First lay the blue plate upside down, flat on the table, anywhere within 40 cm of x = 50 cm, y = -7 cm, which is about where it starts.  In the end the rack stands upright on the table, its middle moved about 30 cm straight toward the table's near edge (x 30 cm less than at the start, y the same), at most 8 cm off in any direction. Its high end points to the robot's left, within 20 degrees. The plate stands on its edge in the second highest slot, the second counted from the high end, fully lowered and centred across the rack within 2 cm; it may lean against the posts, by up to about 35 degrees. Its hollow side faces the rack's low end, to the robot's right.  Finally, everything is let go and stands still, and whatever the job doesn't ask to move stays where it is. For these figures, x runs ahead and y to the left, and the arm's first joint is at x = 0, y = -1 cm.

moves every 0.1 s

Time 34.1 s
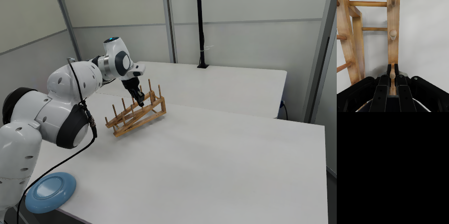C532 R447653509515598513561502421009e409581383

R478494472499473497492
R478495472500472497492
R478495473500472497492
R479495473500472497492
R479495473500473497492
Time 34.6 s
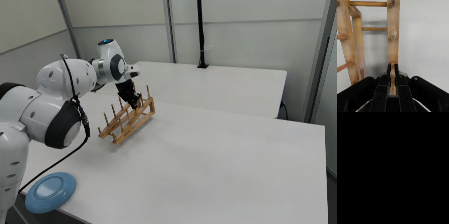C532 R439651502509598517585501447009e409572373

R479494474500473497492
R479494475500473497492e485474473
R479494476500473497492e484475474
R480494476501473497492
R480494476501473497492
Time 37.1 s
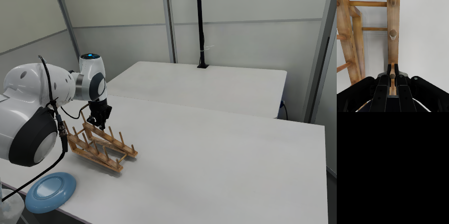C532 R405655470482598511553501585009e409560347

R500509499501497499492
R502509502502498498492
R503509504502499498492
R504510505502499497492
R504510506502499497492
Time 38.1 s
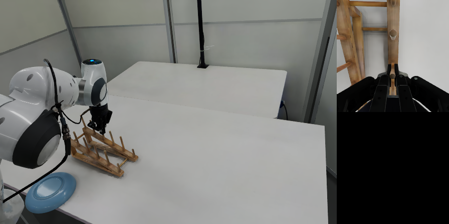C532 R404660469481598510552501586009e411561347

R503501507502500498492
R501501506
R500501504
R500500503
hold
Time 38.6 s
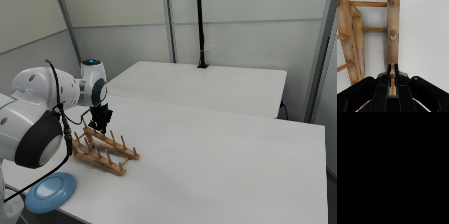C532 R405660470482598512551499586009e411562347

hold
hold
hold
R501499500500501500527
R501499500500500500527
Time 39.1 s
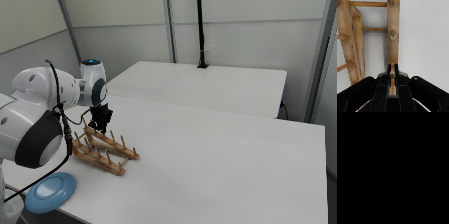C532 R405660471482598512552499586014e411562347

R501499500500500500527
R500499499500500500517
R500500499500500500505
hold
hold
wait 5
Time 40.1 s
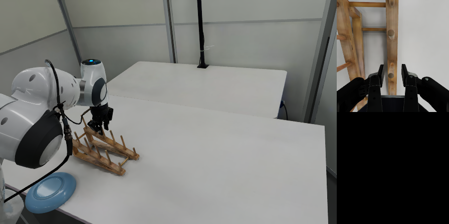C532 R405660471483598512552499585036e411562347

R500477499500499500510
R500453499500499500510
R494437498501500498518
R488431497502502496509
R474447495504505493508
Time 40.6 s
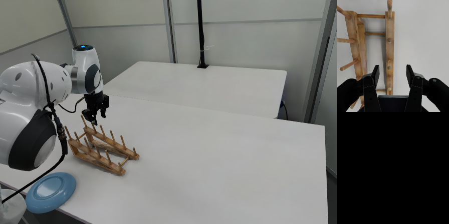C532 R404646472484597516551495586053e410560343

R464465494505507489500
R464484492504507488500
R463497493506508485500
R463502496508509484500
R465503497508508485500
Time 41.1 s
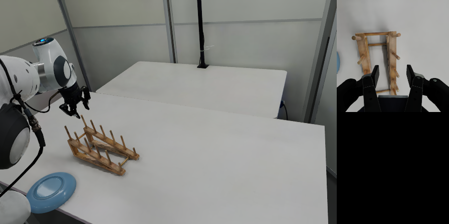C532 R388633471501596526557478579054e400554336

R463502497509508485500
R462500498510508485500
R465500499510508486500
R462499499510508486500
R462499500511509486500
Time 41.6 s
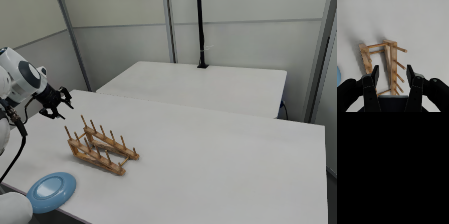C532 R372630471521590537558458570054e392551333

R464499501510508487500
R463500499510509486500
R463500498510510485500
R469501497508509485500
R468503492508509485500e478496516
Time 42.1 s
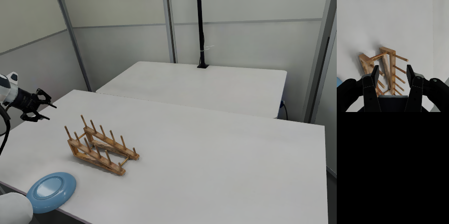C532 R356628470538579547555439558054e384549335

R468505488509510484500e478497519
R474504489508509487500
R474507482508508487500
R475510476508509486500
R481511477507508488500
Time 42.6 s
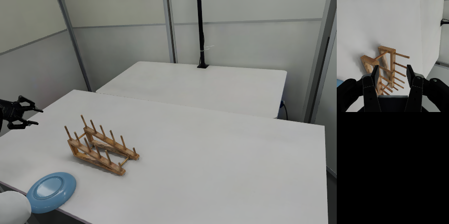C532 R346629466552568551550427546054e379548339

R482515471507507488500e487500514
R484518467507507488500e489500515
R487519465506507489500
R488521461506506490500
R491522460505506490500
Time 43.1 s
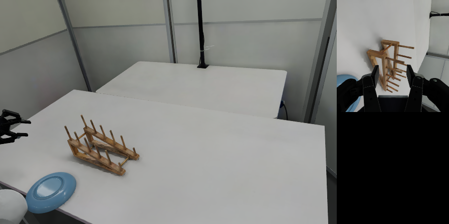C532 R336634453564556553543417535054e374548342

R493523458506506489500
R496519467504505491500e484500509
R496520465504505491500e481501509
R495521462504506491500
R495522457504507490500
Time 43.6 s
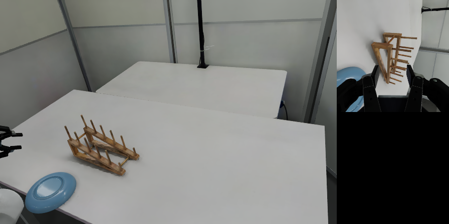C532 R332641441570546555537411527054e368548344

R497520464503506492500
R496521462503507491500
R496521459504507491500
R494523453504508490500
R496519461503507491500
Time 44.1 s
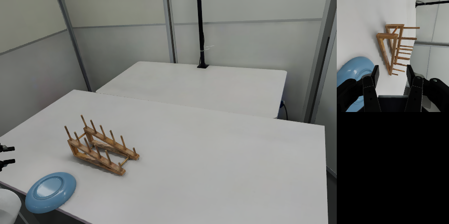C532 R328647428575537554531407520054e358549344

R496520460503507490500
R496521459504508490500
R495522454505508489500
R495517463504507490500
R496521465504507490500e448514481
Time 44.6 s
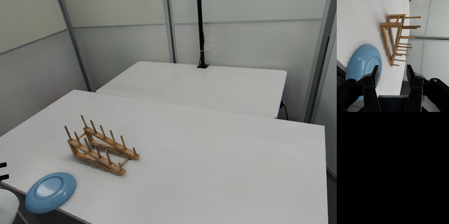C532 R325655415580528553524404514054e345551341

R498525466504508491500e445518477
R500528465504508491500
R502535469504507493500
R505542475503505494500
R509544481502505495500
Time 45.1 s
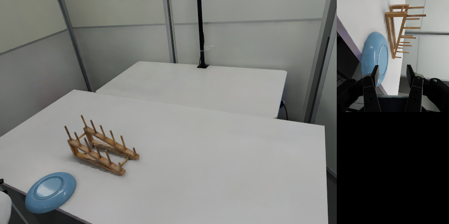C532 R324666405583521551518402510054e331556335

R510534487501505496500
R511531489501505497500e466521482
R510528489500504498500e472518483
R510527489500504499500
R510524490500504499500
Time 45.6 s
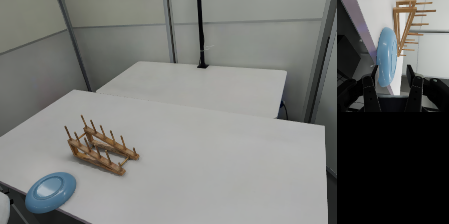C532 R326676403584519551517402509054e321561331

R511521491500504499500
R511518492500504499500
R511516492499504499500
R511515491499504499500
R511515491499504499500e488510489
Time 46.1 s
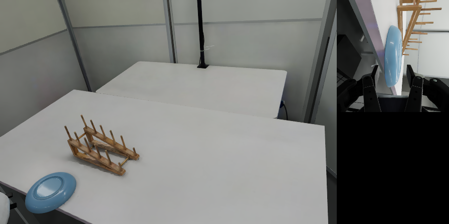C532 R327680402584518550516402508054e317564329

R511515490499503499500e488511489
R510512491499503499500
R509509492500503499500
R509506493500504499500
R509505494499504499500
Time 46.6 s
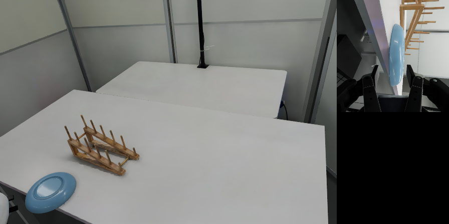C532 R328683401584518551516402508054e315566327

R509505494499504499500
R508505494499504499500
R507504496499503499500
R505502497
R503501499
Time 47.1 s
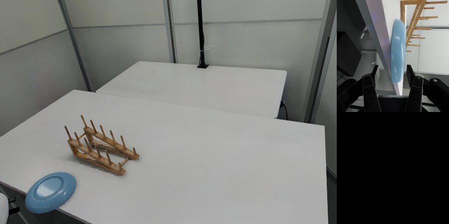C532 R330684400586517548516402507054e314567327

hold
hold
hold
hold
hold
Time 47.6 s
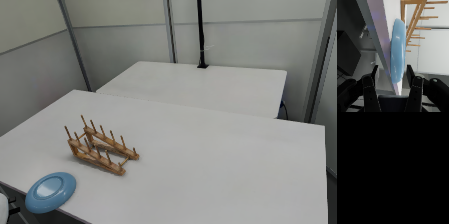C532 R330684400586517548515401508054e314567326

hold
R508499504
R516499509
R524499513
R528498516
R528497518
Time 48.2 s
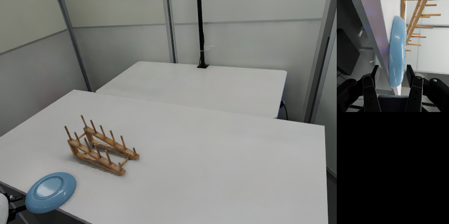C532 R337684402587517546514401508054e314567327

R528497518
R519489513500498502500
R511480509500498503500
R505471505501498503494
R502463503501498503494e547468513
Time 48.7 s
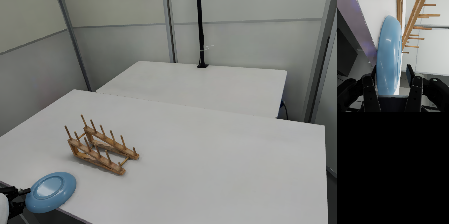C532 R343681406587517546514401509054e318564330

R505453503501498502487
R508447504501498501492
R514445506500498501487
R519445508499498502494
R524449511498498503488
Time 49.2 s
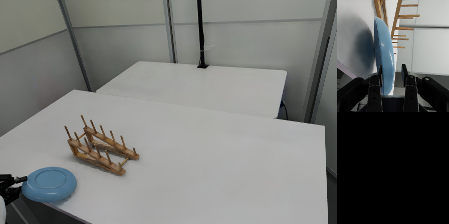C532 R346662409587514547513401507036e339553337

R527453513498498504493
R531459516498498504484
R533464518499499504490
R536470521500499504479
R534474521500499504488e591513535
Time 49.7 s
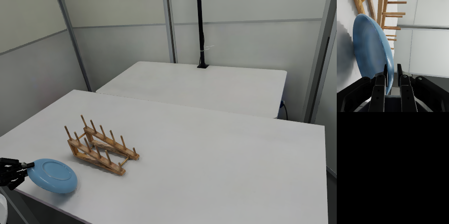C532 R355650413587516546513401509020e366549350

R529479518501498504489e577515526
R524483516502498503491
R520486514502498503492
R518486513503499502492
R516488512503499502493
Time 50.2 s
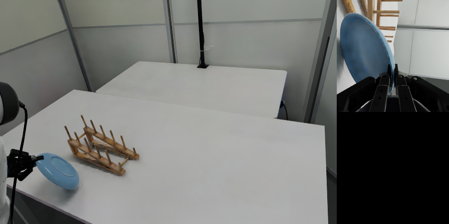C532 R364645418587518546515402511007e386553356

R512490510503499502493
R509485508503499502494
R507480507503498501494
R506481506503498501494
R505482506504499500494e522508500
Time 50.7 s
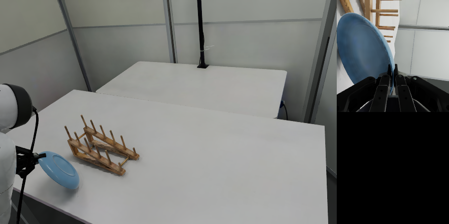C532 R367643418586520546516402513007e392555357

R504483506505499500494
R503484507505499499494
R502484508505499499494
R502484508505499499494
R501487506505499499494
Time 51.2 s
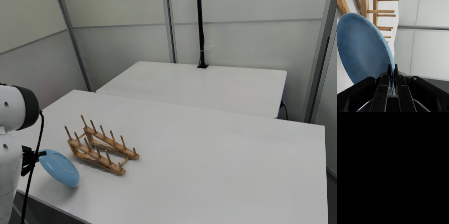C532 R367641419586519547516402511007e395556357

R501491504503499500494
R501495502
R501498500
hold
hold
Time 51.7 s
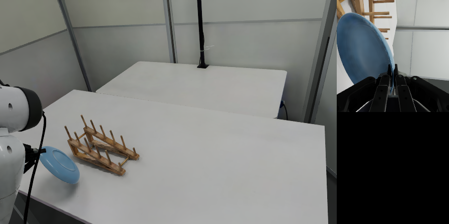C532 R367639420586519548517402509007e397557357

hold
hold
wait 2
R497487511498493502494
R495474521496486505494
R494465527494480508494
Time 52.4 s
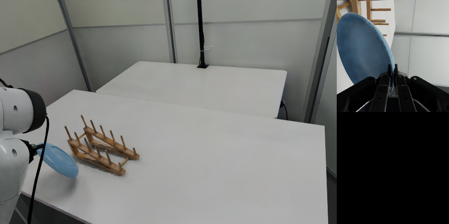C532 R365634424582518555514402511007e403560355

R497463528492478511494
R499464527491476513494
R497466528490474515494
R494467528490473515494
R491467528490472515494
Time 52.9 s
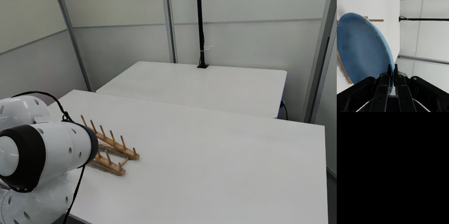C532 R365618436562531572519405525007e431580345

R489466529491472514494
R487465530492471514494
R488466531492471513494
R489466533492471513494e522557487
R491470534492471513494e515547487
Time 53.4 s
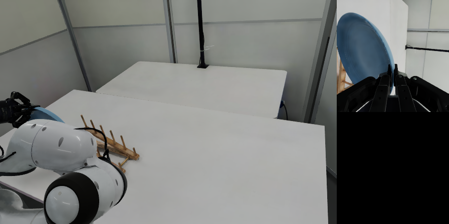C532 R363603446531544584519410540007e445605337

R494475535491471513494
R497481533490471513494
R497485533490471513494e505526496
R498489533490470514494e503520497
R502492532490471514494
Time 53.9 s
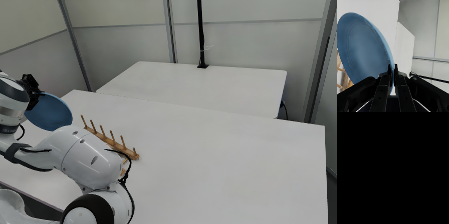C532 R367596456498554584513417554007e448618333

R508494531491472513494
R509495531491472513494e501510506
R509499531491471514494e500508509
R512501531492471514494
R516501532492472514494
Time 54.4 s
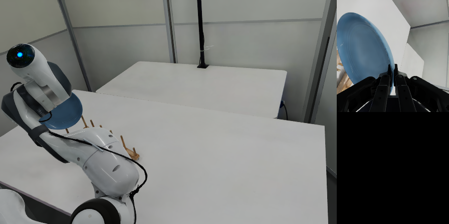C532 R376597465467562572502424566007e449625334

R517501532492472515494e499497523
R514501532492471515494e497492529
R514501533492472515494
R516501531492473513494
R516502527491474512494e493475541
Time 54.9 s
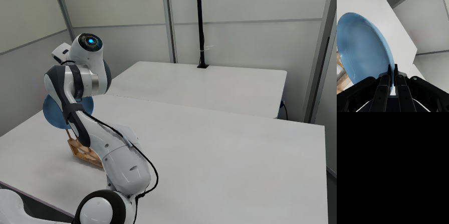C532 R386600472438560551489429570007e448627340

R507499521493480510494e494469528
R508500516493482508494
R510501511493484506494
R511501508492485505494e492461520
R506499509494489504494e493460514
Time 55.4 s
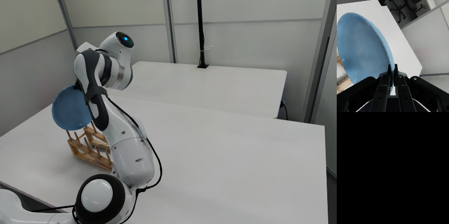C532 R392603473423555532480431570007e447624348

R505499510494491504494
R505499509494492502494
R505499508494492502494e491464515
R504499508494492503494e491466516
R504500508495492503494
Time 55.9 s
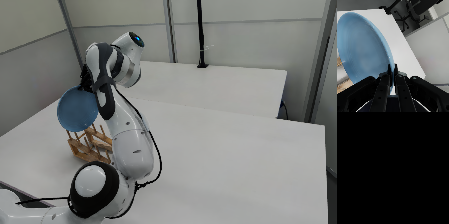C532 R395604473418554522474433569007e446619350

R505499508495492503494
R503497508495494502494
R500496509496496502494e491475515
R497495509496498502494e492476511
R497495508496499501494
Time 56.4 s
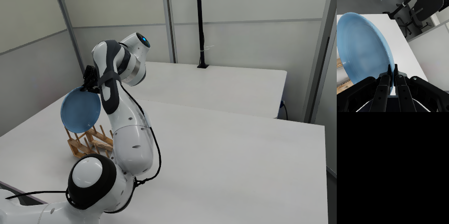C532 R397605473416552516472433569007e445616353

R497495508496499501494
R497495508497500500494
R497496507
R497496505
R498497503
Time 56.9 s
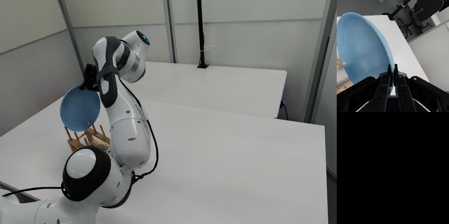C532 R396604475416553515472435570007e444612354

R499499501
hold
hold
R500502499
hold
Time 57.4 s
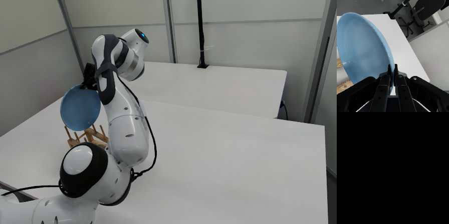C532 R396604476417554515471436571007e443610354

hold
hold
hold
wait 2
R499499498
R498499498
